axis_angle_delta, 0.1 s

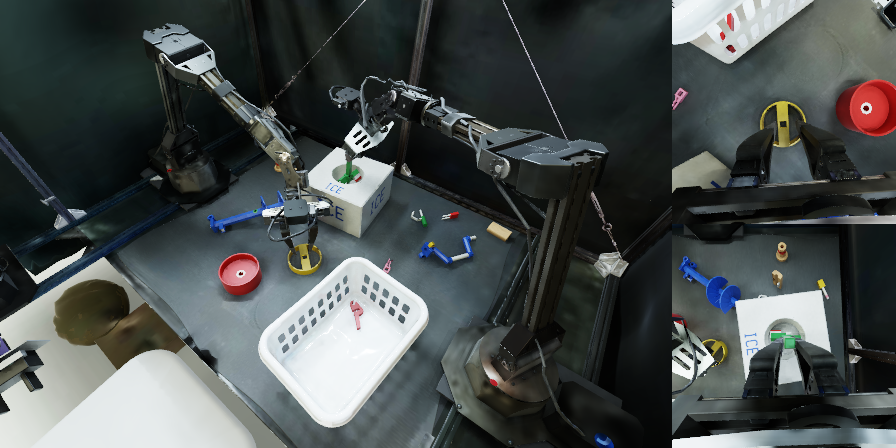R 214 39 174, 2 55 -83, 100 -2 1, 11. L -16 10 47, -33 -37 -87, -76 65 1, 28. Camera -345 -354 654, 54 42 -73, 62 -79 0

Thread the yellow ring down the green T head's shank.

right position: -0.1 0.0 -1.8; rotation: -0.87 0.35 0.34 1.1; gripper: 0.0
left gripper: 2.9
